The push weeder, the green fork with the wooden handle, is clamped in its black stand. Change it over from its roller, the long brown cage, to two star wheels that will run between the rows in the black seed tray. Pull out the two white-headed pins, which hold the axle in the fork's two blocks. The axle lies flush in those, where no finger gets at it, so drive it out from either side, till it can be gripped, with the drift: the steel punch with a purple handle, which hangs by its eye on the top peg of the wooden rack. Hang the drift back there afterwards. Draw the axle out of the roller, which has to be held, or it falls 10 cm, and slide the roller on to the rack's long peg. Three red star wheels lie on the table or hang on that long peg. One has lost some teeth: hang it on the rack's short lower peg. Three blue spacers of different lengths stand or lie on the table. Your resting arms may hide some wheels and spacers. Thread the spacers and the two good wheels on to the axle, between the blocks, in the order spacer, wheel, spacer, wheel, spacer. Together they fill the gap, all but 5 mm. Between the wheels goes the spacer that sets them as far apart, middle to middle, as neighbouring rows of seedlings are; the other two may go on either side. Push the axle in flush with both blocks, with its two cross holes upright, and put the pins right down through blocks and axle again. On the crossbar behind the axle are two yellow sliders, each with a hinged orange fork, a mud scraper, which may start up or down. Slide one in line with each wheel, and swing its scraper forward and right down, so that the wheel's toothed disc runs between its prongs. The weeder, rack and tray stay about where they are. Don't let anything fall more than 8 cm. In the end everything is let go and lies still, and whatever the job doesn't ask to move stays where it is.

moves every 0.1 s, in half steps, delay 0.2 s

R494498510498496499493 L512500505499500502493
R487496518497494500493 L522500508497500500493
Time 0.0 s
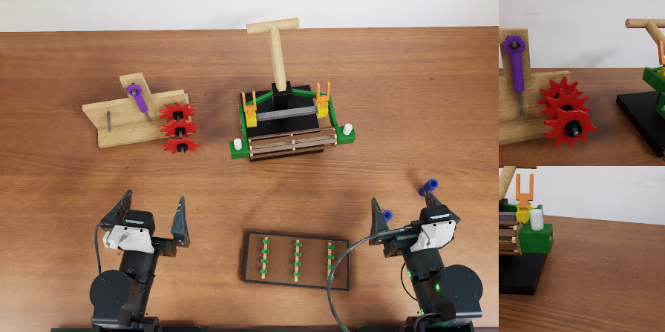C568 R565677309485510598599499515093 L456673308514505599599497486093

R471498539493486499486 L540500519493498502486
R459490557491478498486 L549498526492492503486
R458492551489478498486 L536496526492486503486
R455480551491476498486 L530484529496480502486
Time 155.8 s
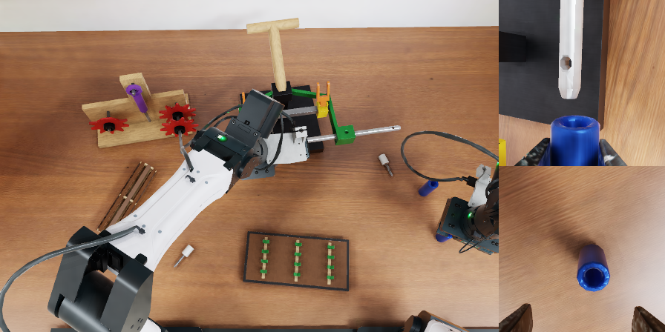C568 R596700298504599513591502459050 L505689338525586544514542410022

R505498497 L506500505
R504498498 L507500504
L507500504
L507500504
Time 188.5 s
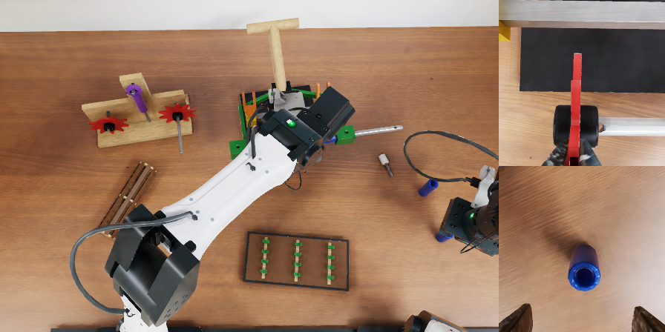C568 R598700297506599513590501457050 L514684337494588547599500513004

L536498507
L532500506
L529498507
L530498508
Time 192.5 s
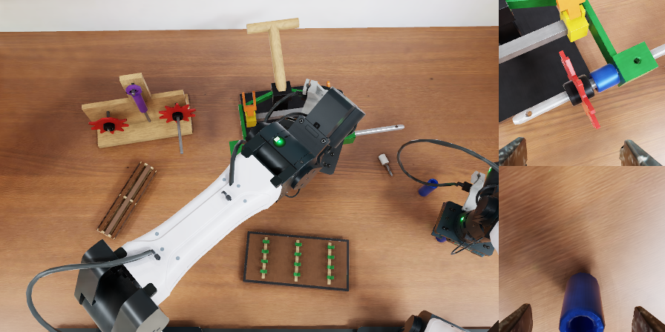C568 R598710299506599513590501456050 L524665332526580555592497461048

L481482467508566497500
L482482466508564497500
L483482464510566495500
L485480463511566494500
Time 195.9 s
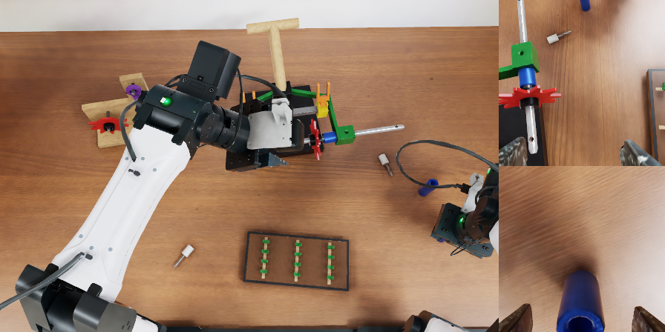C568 R598711298505599513590501457050 L513655321572569505494514401048

L501500496
hold
hold
hold
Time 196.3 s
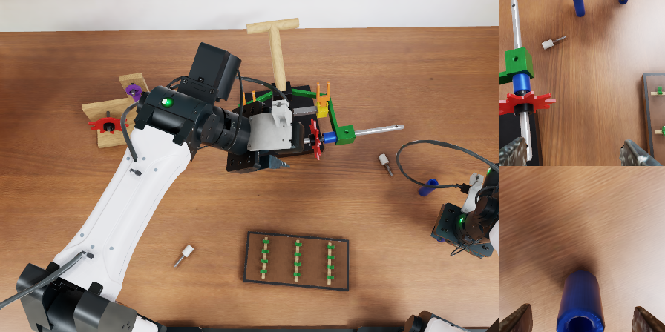C568 R598711298505599513590501457050 L514656320574568504492513401048

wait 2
R500500500500500500493
R500500500500500500493
R500500500500500500486
R500500500500500500486
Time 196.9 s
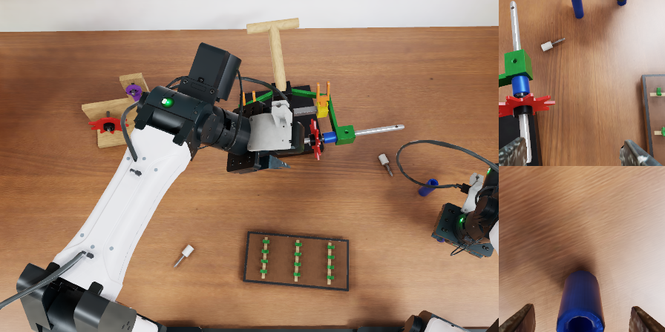C568 R598711298505599513590501457046 L514656320574567503492513401048

R500500500500500500486
R500500500500500500486
R500500500500500500486
R500500500500500500487
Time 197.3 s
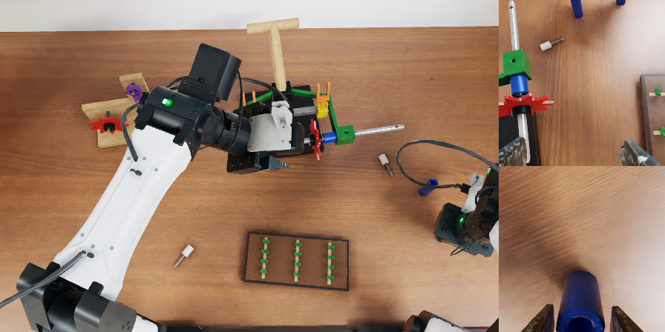C568 R598711298505599513590501457025 L514656320574567503492513401048

R499500502500500500493
R500500500500500500493
R500490500500500500493
R500480500
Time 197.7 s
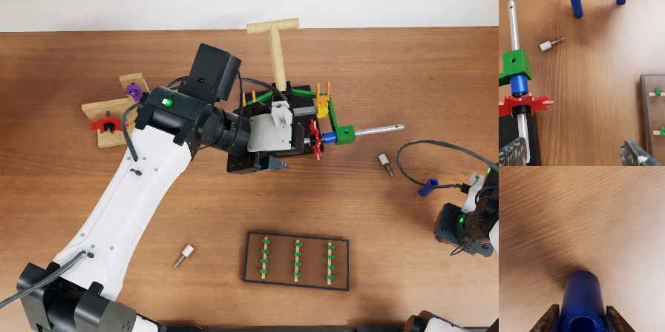C568 R598711298505599513590501457022 L514656320574567503492513401048

R499458502
R498434506
R487412524513496503490
R474400536519494509490
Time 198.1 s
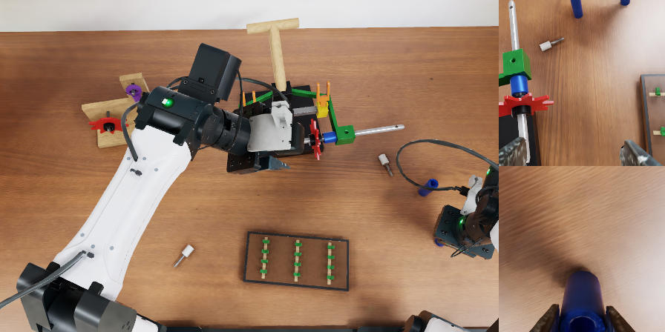C568 R597710296503600508590501457022 L514656320574567503492513401048

R445406542523490520490
R418414548525484532490
R407422546525484538490
R405426545527486539490
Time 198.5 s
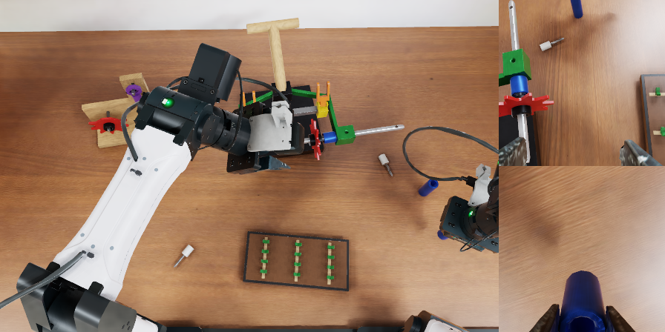C568 R593698298497599511591507460022 L514656320574567503492513401048

R422436538524490534490
R422436535522490532490
R417432534522490535490
R417432531521488534490
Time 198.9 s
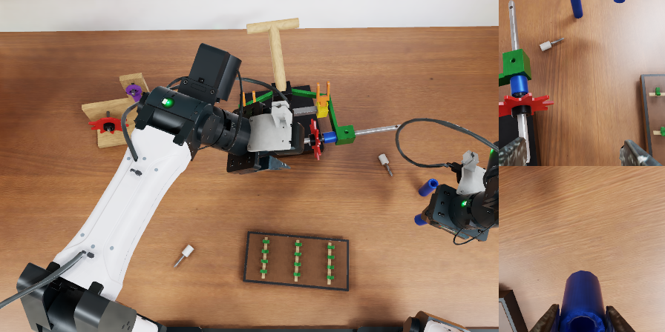C568 R581691303479596518591526467022 L514656320574567503492513401048

R416428530521488537490
R411426529521488540490
R415428527521488537490
R412426524520488538490
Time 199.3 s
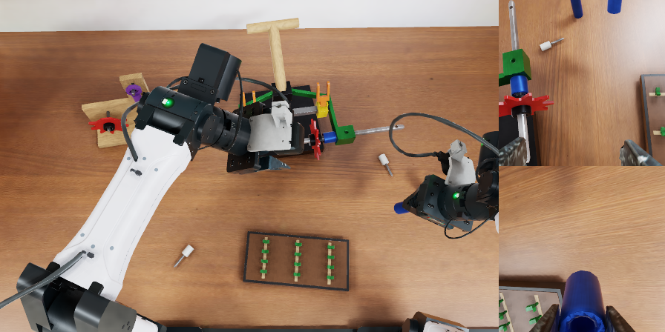C568 R571685307464590523588541475022 L514656320574567503492513401048

R410422525520488538490
R415422527520488538490
R414420526521488540490
R411418526520486541490
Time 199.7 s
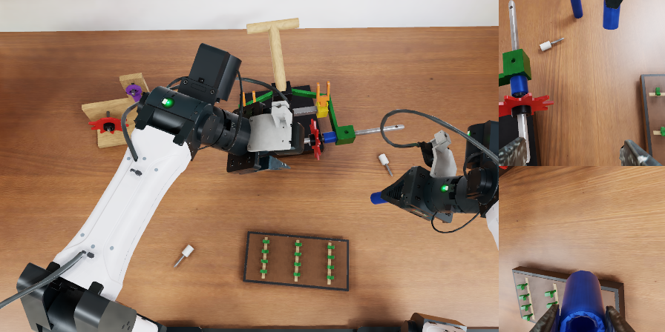C568 R559679310448582525581556483022 L514656320574567503492513401048

R422426520517488536490
R420424518515488537490
R416422517516486540490
R417424513511486539490
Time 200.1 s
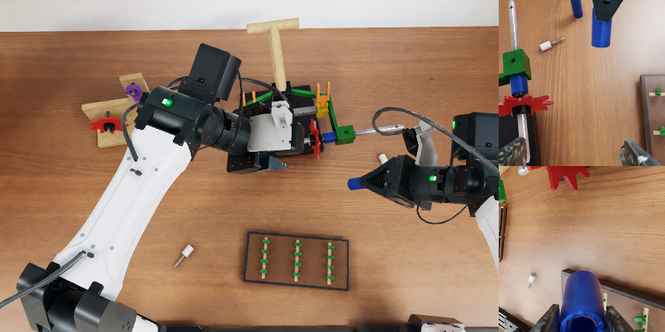C568 R548672314435570528572569493022 L514656320574567503492513401048

R421434508508488536490
R428444506505488531490
R435456502502490528490
R449468495496492523490
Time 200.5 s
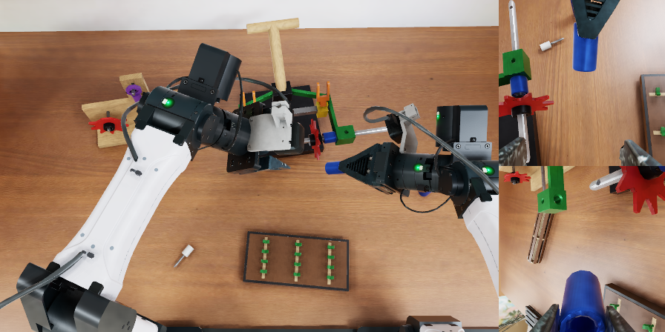C568 R538665319424557531561579504022 L514656320574567503492513401048

R457484492493494518490
R461494493491494513490
R464498493494494510490
R468498494493494508490
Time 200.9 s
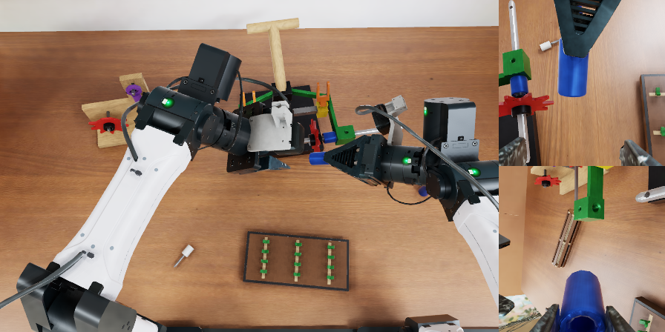C568 R531661320419549530554584508022 L514656320574567503492513401048

R473498492493494508490
R473500495495496506490
R473502495498496506490
R477502493496496505490
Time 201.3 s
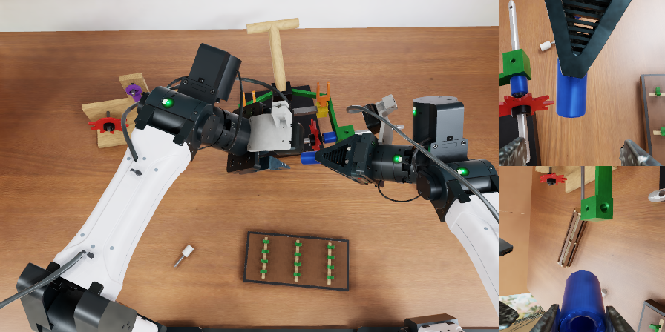C568 R528661321417548529552585508022 L514656320574567503492513401048

R484502491495498503490
R488498492
R490498494
R490496494
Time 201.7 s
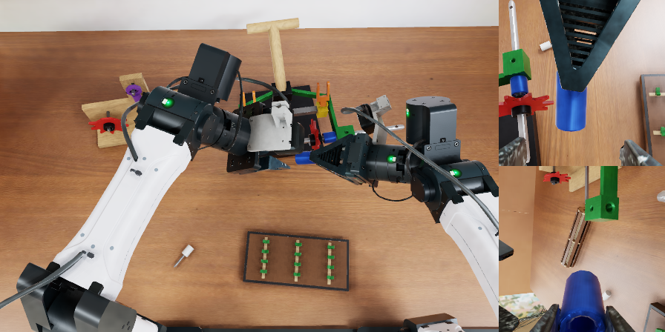C568 R526662321416547528550586508022 L514656320574567503492513401048

R490496494
R490496494
R490496494
R490496494
R494496495
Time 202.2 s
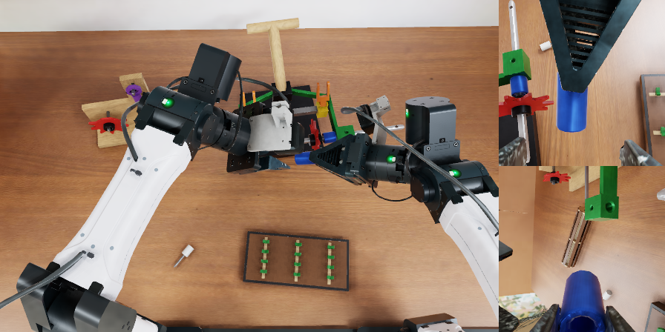C568 R525662321416547528550586507022 L514656320574567503492513401048

R497496497
hold
hold
hold
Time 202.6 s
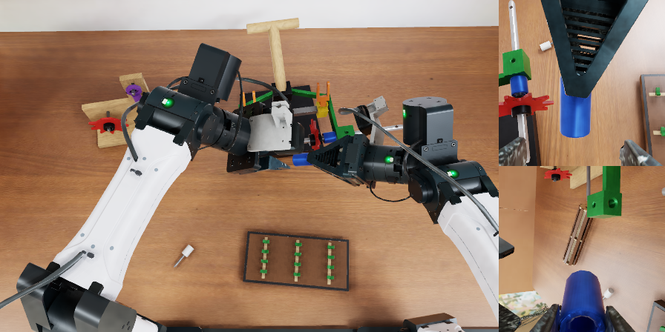C568 R525662320416547527550586507022 L514656320574567503492513401048

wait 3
L506504500
L510510501
L519520503
L527526502498500499500
L521522500
L520524501495496503500
L521526503496496502500
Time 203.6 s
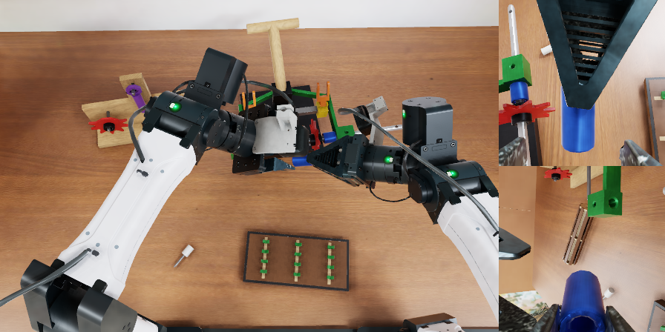C568 R524662320416547527550586507022 L517658320575566503491515402048

L521528503495496503500
L516528503493496505500
L516526506496496505500
L518530507496496505500
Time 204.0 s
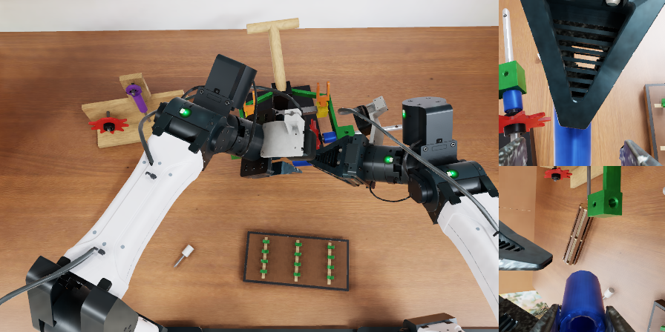C568 R524662320416547527550586507022 L520660320576565502491514402048

L513532506495496506500
L512530508495496506500
L513532509495496506500
L512530508495496506500
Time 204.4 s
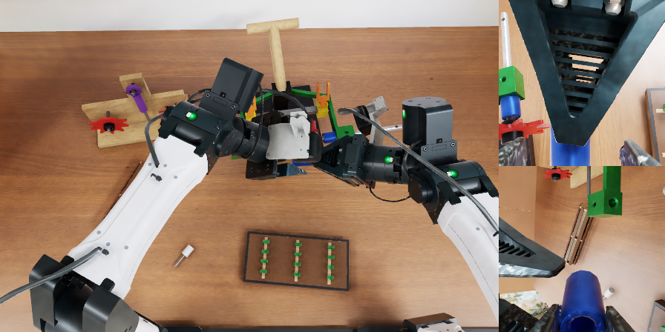C568 R524662320416547527550586507022 L522661320576565503491515402048

L509530508493496505500
L505528510493496505500
L503526508495496506500
L503526508495498506500
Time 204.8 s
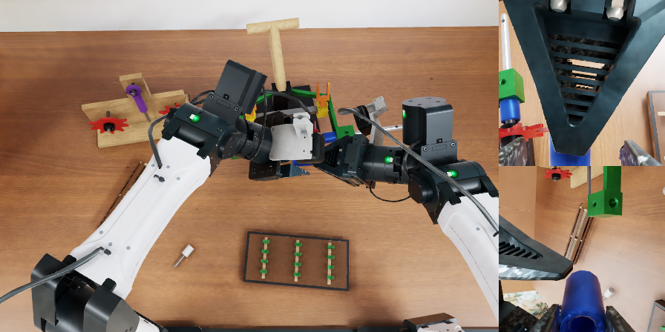C568 R524662320416547527550586507022 L523661319576565503491515402048

L503526508495498506500
L505526510495498506500
L505526510495498506500
L503526508495498506500
L503526508495498506500
L503526508495498506500
L505526510495498506500
L505526510495498506500
L503520508496498505500
L503514505
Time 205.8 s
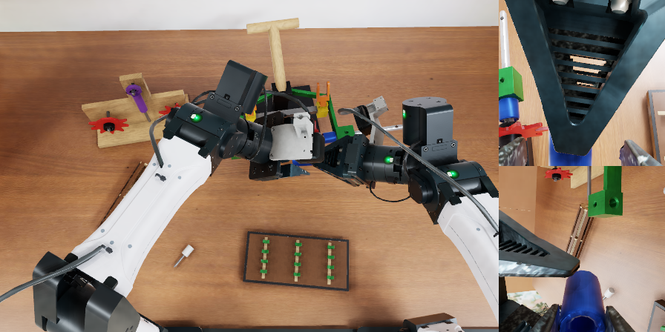C568 R524662320416547527550586507022 L523662320576565503491514401048

L503512505
L503512505
L503512505
L503512505
L503512505
L503512505
L502508504
hold
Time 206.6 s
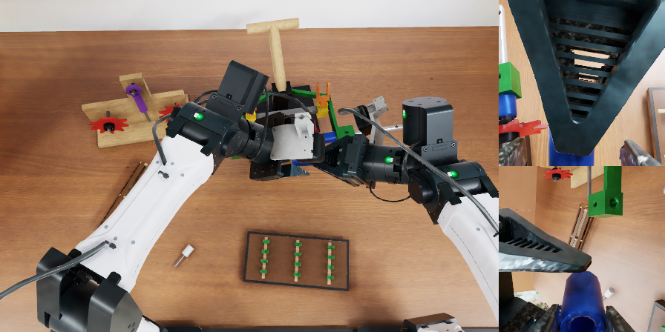C568 R524662320416547527550586507022 L523664320575566502491513401048

hold
hold
L502500501500500500493
L502500501500500500493
L502500501500500500486
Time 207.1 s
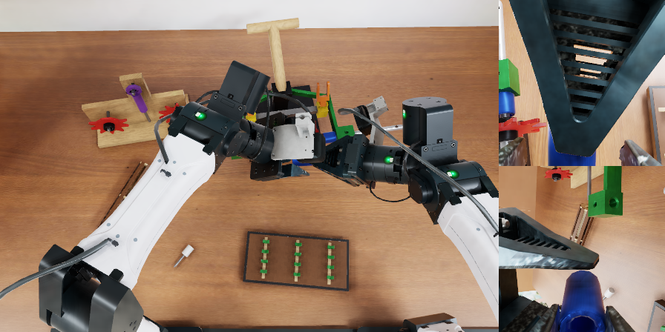C568 R524662320416547527550586507022 L523665320574567502492513401045

L502500501500500500486
L502500501500500500486
L502498501500500500486
L502498501500500500486
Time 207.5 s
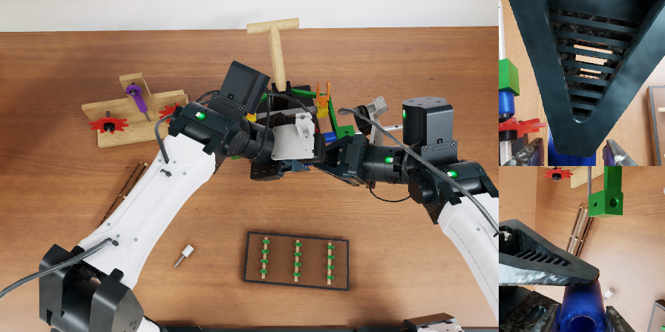C568 R524662320416546527550586507022 L523665320574567502492512401028

L502496501500500500487
L500498500500500500493
L502498501500500500493
L502498501500500500493
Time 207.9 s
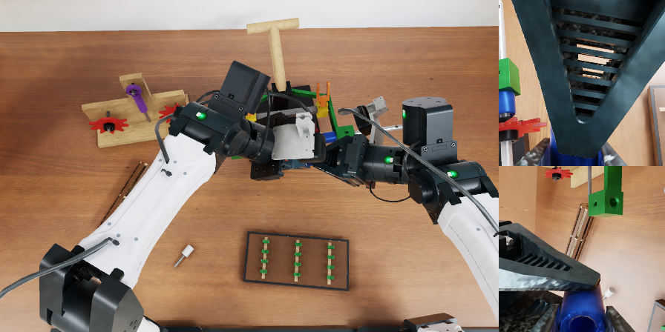C568 R524662320416546527550586507022 L523665321574567502492513401022

L500498500
L500496500
L502498501
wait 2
R500500500500500500514
R500500500500500500513
R500500500500500500509
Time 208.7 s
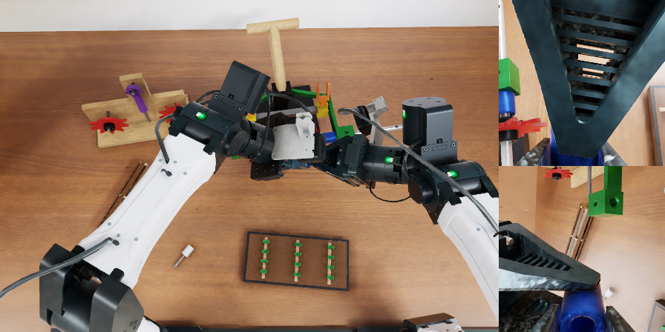C568 R524662320416546527550586507024 L523665321574567502492513401022

R500504500 L500492500
R500506500 L500490500
R500506500 L500490500
R508502499 L500492500
R517498502 L500490500
R532488496 L500492500
R545480497 L500490500
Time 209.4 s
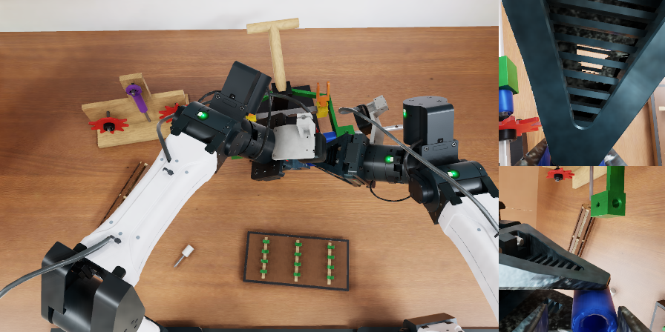C568 R524661320416546527550587507034 L523666321574567502492512401022

R564476497504500495517 L500492500
R576474495507500492517 L500492500
R555482500511498494508 L500492500
R556504506510496485500 L500492500
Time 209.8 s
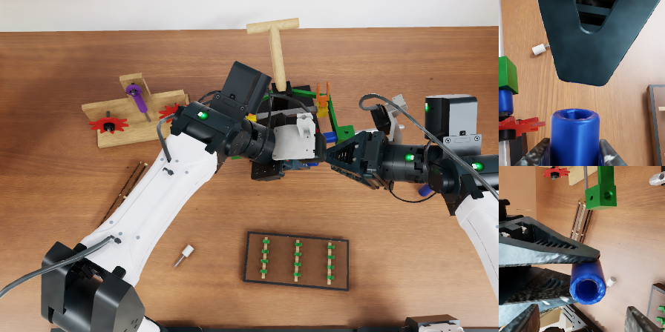C568 R534657318417549526551586499050 L523666321574567502492512401022

R563524504501498477500 L500492500
R577546512498502466500 L497492503503498500490
R585562518497504455500 L496494505504498501490
R568560517497502460500 L496494505
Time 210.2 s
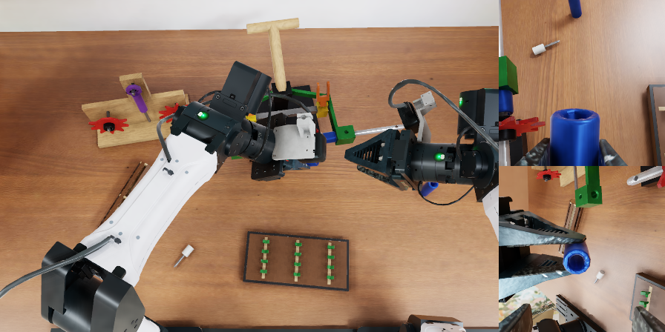C568 R542655317420553527555584500050 L523666321574568502492512401022

R572564515494504458500 L484502515511490512490
R580570511490506454500 L472508526517482520490
R570562508489506461500 L472508526517484520490
R576566508486508458500 L464510532520480526490
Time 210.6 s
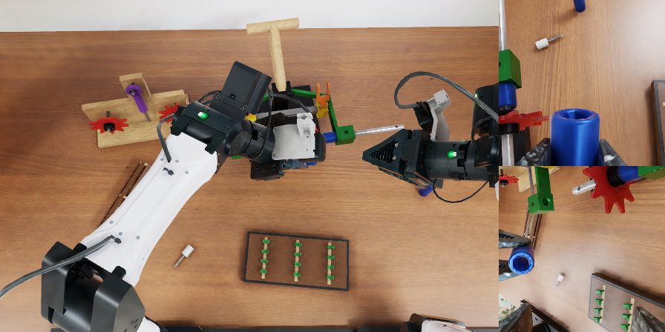C568 R551660319431566528569573498050 L522667322571570505494513401022

R583570506484508454500 L457512537523476531490
R595576506481512449500 L450514542526472534490
R601580503479512448500 L448514545529470536490
R584564498481508457500 L455508533523474528490
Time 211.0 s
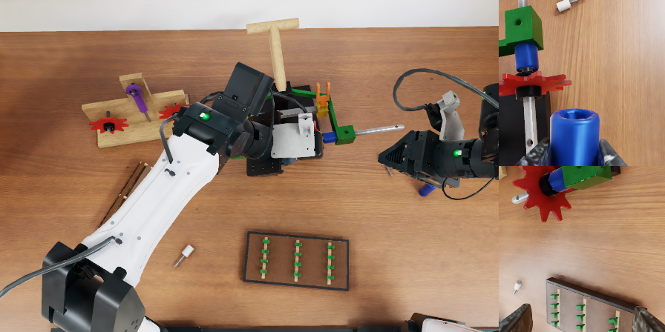C568 R560667321446579528581558492050 L518671327560579517501520402022

R584564498481508457500 L451514529522474530490
R588566500481510455500 L447518533522472532490
R578558499484508460500 L454514526519476527490
R583564496481510457500 L459534523517480523490
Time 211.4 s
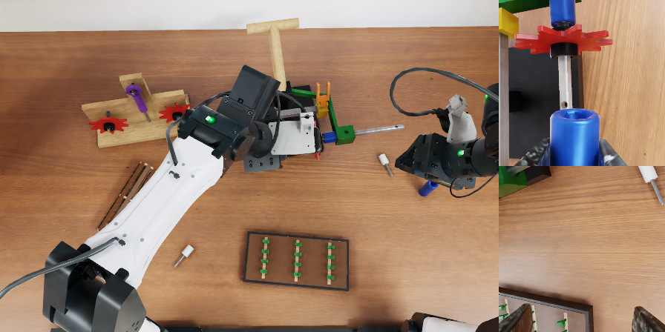C568 R571674321464590525590541485050 L512674333544584532508532405022

R590570494478510455500 L462556520516482522490
R574564491478508465500 L467550508508486518490
R570570484478508468500 L473548500505490512490
R564568484479508469500 L483546501505494507490
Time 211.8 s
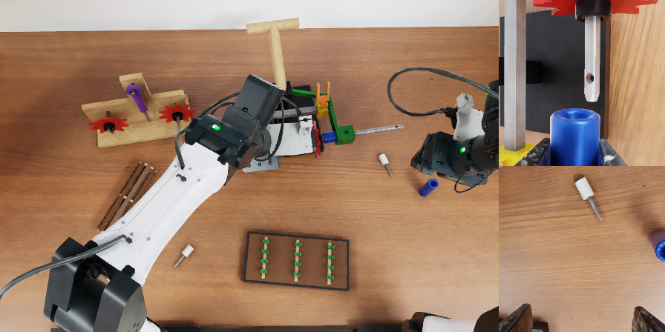C568 R581679323482595524595524480050 L508679337532585542512541409022

R561572482478508470500 L486554495500496506490
R549564477477506477500 L485540493498498506490
R539562476479504482500 L490532494
R534560479482504487500 L490528496
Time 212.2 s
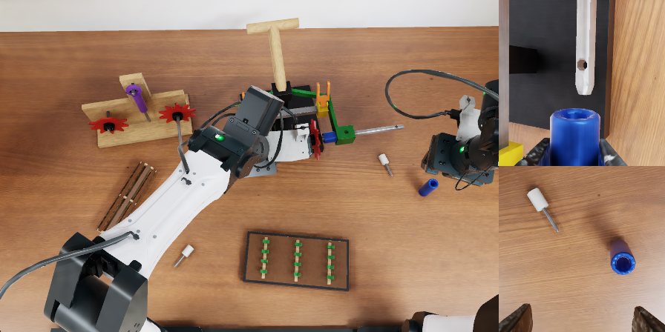C568 R587684325494597522597511477050 L507685338529584545513543411022

R530564478481504489500 L490532496
R528562477482502490500 L491532495
R524554476482502490500 L490528496
R521552476482502493500 L491524498
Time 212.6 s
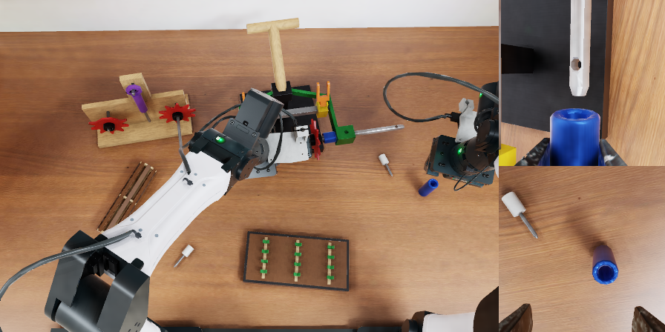C568 R590688325499598521597506475050 L507687338529584545513543411022

R520552477484502494500 L494522500
R517554478484502494500 L495520503
R517548475483502496500 L496516505
R517544475483502496500 L498510509
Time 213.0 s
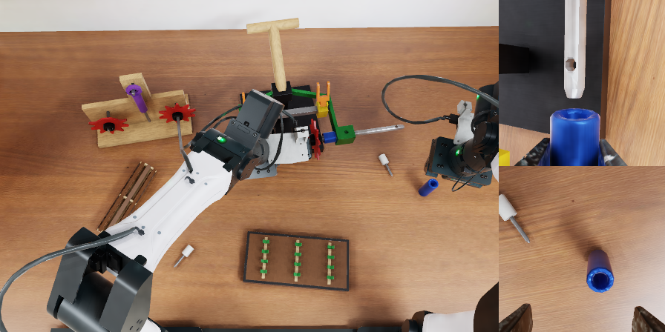C568 R591690326500598521597505475050 L507688338528585545513543410022

R517540475484502494500 L498506509
R517538475484502494500 L498502509
R515538473484502494500 L498498509
R514538475484502494500 L498496509
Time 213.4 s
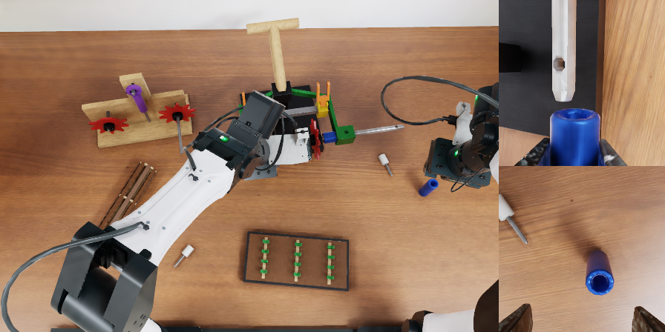C568 R591691326500598520597505475051 L507691338527586543513541410022

R514538475486502495500 L498496509
R514538475486502495500 L498496509
R514538475486502495500 L498496509
R514536475486502495500 L498496509
R514536475486502495500 L499496507
R513530479487500497500 L499496507
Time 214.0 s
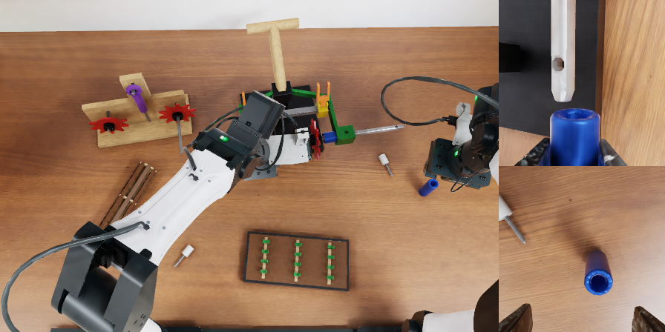C568 R591692325501598520597504475051 L507691338527586543513541410022

R512526484488500495500 L500496506
R512526484490500496500 L500496506
R512524484490500496500 L502496504
R512524484489500498500 L502496504
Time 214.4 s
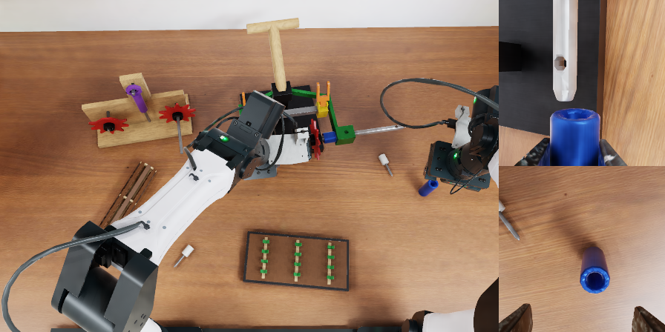C568 R591693325501598518597503475051 L507691338527586544513542410022

R510524485489500498500 L500496503
R510524485490500496500
R509520484490500496500 L500496503
R509520484490500496500
R509520484490500496500
R509520484490500496500
R507520485490500496500
R507520485490500496500
R507518485491500498500
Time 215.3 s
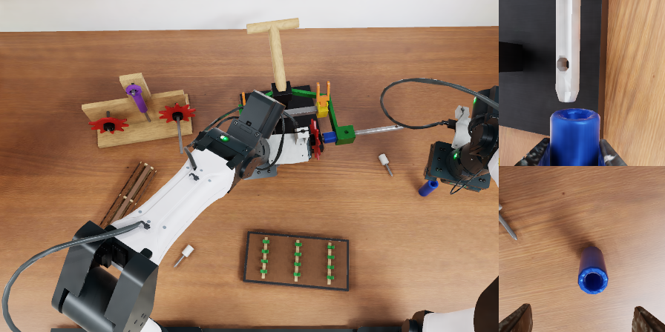C568 R592694324502598518597503475051 L507690339527586544513542410022

R506518487493500499500
R506516487493500499500
R506516487493500499500
R506516487493500499500
R506516487493500499500
R506516487493500499500
R504514490493500499500
